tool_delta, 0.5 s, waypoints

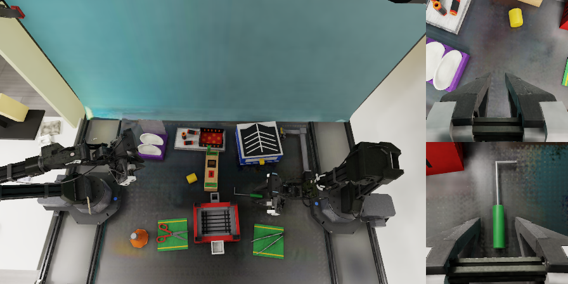R 182 1021 263, -76 65 6, 9 1 100, 39. L -238 821 320, 55 82 19, 32 1 -95, 16. Camera 1034, 1 90 44, 100 -1 0

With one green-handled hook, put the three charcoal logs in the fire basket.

R502499502501501499461 L499501500500500500501
